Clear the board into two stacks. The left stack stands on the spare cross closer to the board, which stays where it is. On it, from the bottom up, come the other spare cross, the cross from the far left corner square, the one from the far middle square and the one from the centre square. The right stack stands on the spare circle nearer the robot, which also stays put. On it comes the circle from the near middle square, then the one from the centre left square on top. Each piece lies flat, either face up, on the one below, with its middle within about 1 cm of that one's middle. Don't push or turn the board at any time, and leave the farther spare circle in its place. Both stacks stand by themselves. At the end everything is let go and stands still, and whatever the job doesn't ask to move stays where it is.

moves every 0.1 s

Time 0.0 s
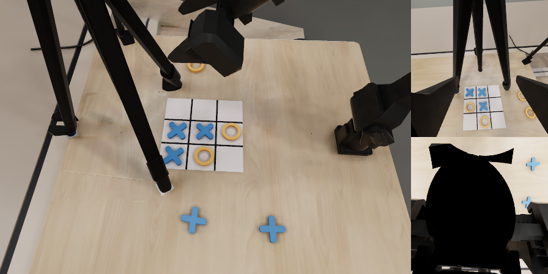C563 R491566324427567508512501599087

R505507494500500499473
R509514489500500497474
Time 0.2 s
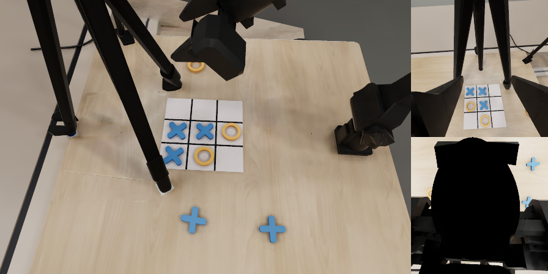C563 R492568323428568508512501599061

R517526477499499495488
R524534469499498493509
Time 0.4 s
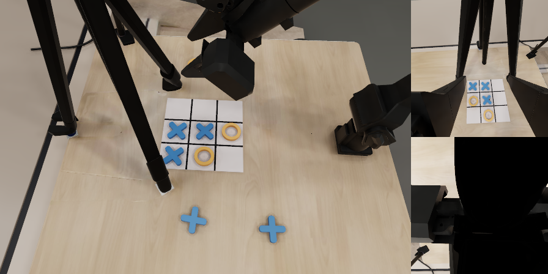C563 R496573317430571507511501599061

R530542462499498492500
R532545459499498491500
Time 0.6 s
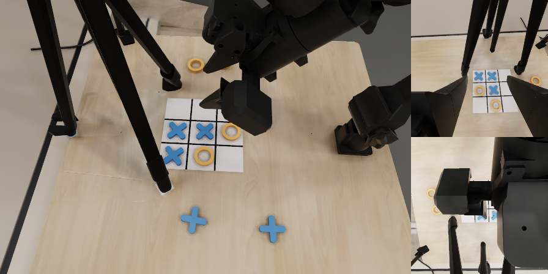C563 R502582309434575506510500600059

R533546458499498491500
R533545458499498491500
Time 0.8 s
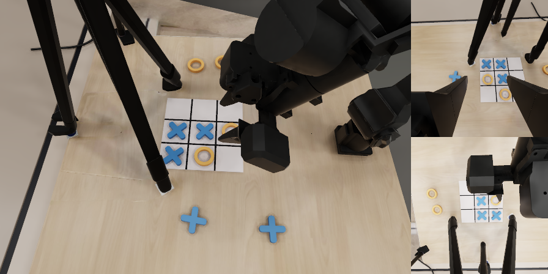C563 R508591301439579505508500600059

R533546458499498491500
R533546458499498491500
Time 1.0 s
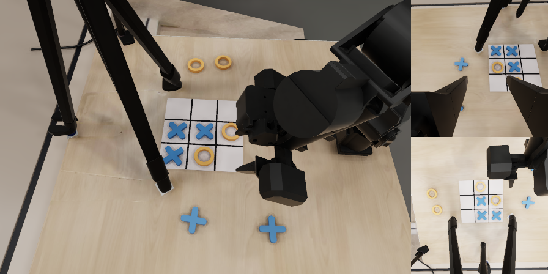C563 R515600292444583504506500600059

R533547459499498490500
R532546459500498490500
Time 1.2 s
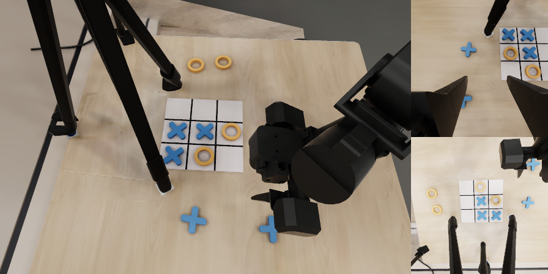C563 R522609284450586503505499600059

R529544463500498491500
R526541467500499493500
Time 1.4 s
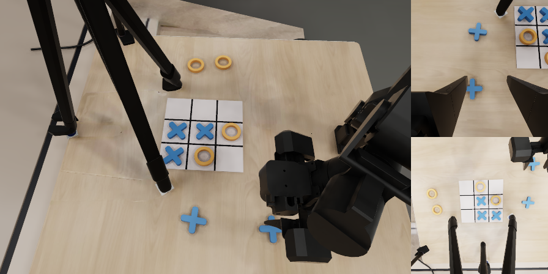C563 R527618277455589503504499600059

R518530476500499495500
R513521483500499496500
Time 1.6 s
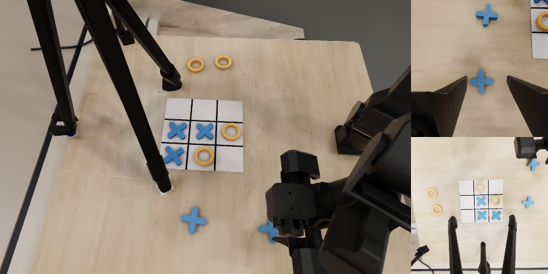C563 R531623273457590503503499600059

R505510493
R502504498
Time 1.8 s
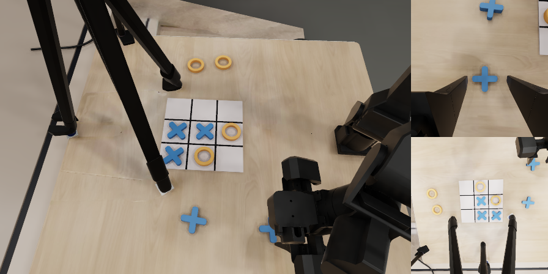C563 R532625272458591503503498600059

hold
hold
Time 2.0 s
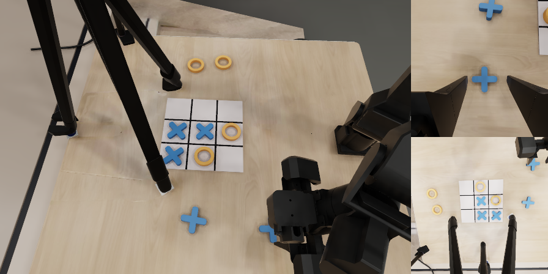C563 R531625272458591503503498600059

hold
R500509499
R499518497
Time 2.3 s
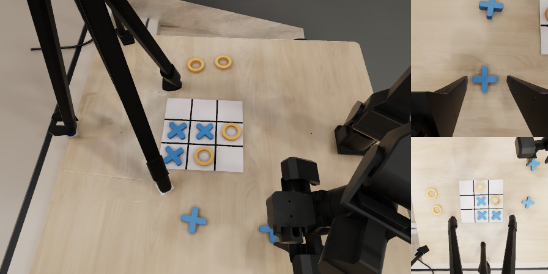C563 R531627271458591503503498600059

R500519498
R500514499
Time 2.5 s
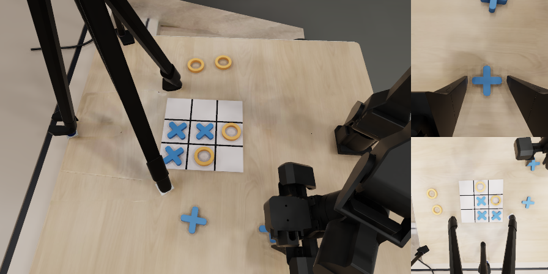C563 R531631271458591503503498600059

R500509499
R500506500
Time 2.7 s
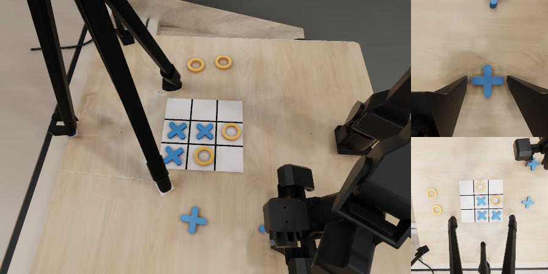C563 R531633271458591503503498600059

R500501500499500500460
R500499500499500500460
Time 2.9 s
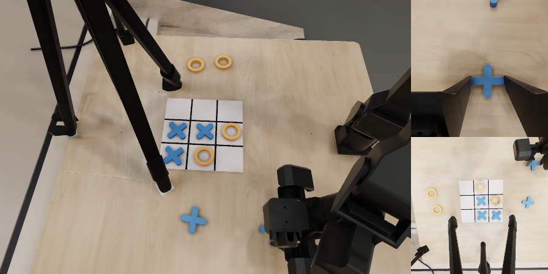C563 R531633271458591502503499600045

R499489500500500500460
R497482501500500500460
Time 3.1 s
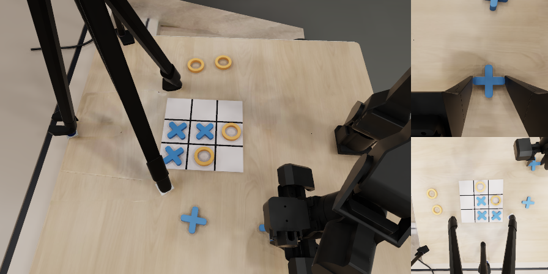C563 R531630271458591502503499600043

R478479502500500500460
R460480504500500500460
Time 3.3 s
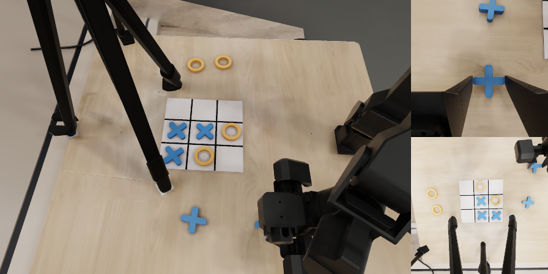C563 R526626272458591502504499600043

R445486505
R439493506500499501490
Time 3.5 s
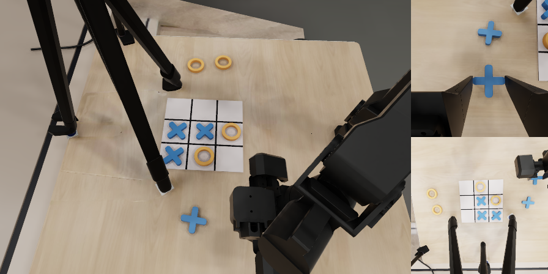C563 R515624273459591502503499600043

R442499505
R446500504
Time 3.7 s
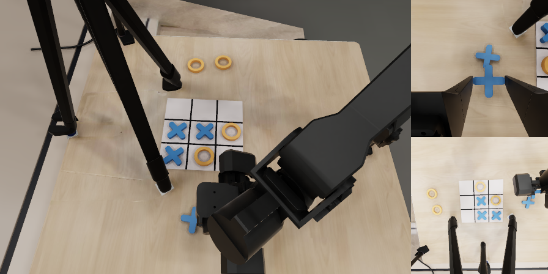C563 R503625274458591502503499600043

R462502503
R473502502
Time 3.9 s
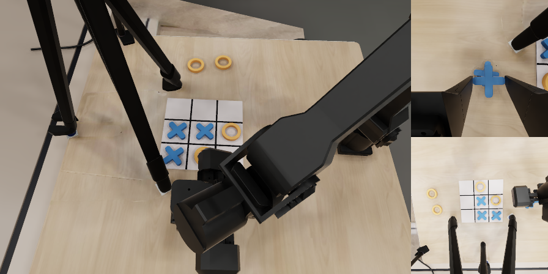C563 R496625275459591502503499600043

R488501500
R496500500
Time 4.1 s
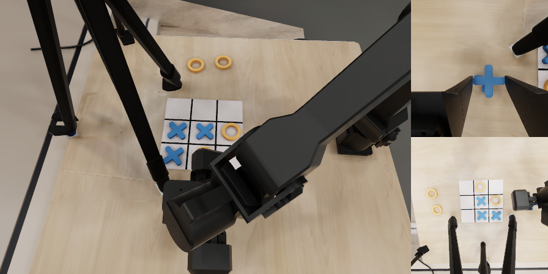C563 R494626275459591502503500600043

hold
hold
R500505500
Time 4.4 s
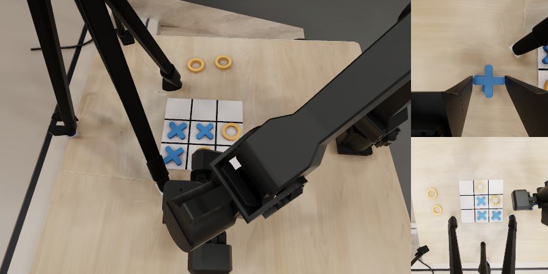C563 R494626275459591502503500600043

R500511500
R500513500
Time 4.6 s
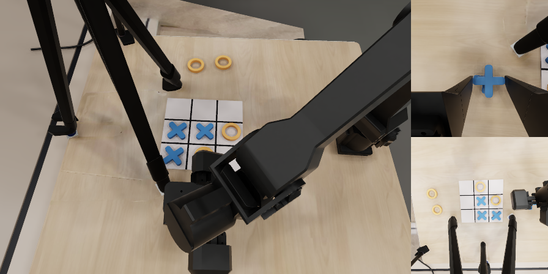C563 R494628275459591502503500600043

R500510500
R500506500500500501516
